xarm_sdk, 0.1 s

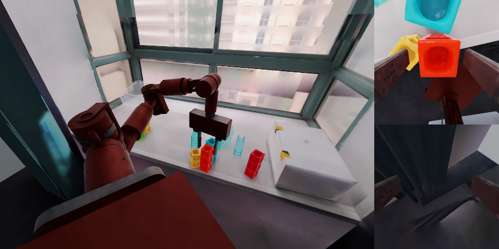R 613 -404 -99, 76 1 -65, 1 -100 0, 94. L 415 429 131, 1 0 -100, 42 -91 1, 70. Base. Head 58 33. Camera 78 45 589, 43 71 -55, 86 -52 0
right.set_servo_cartesian([612.9, -404.5, -99.2, 179.8, -49.4, 0.8])
right.set_gripper_position(850)
left.set_servo_cartesian([415.4, 429.4, 130.7, 179.7, -0.5, 24.8])
left.set_gripper_position(629)
base.move(0.0, 0.0, 0.0)
head.move(58.4, 32.8)

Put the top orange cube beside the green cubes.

right.set_servo_cartesian([612.9, -404.7, -99.1, 179.7, -49.4, 0.8])
left.set_servo_cartesian([415.9, 428.6, 125.5, 179.4, -0.6, 24.2])
left.set_gripper_position(502)
head.move(58.2, 32.8)
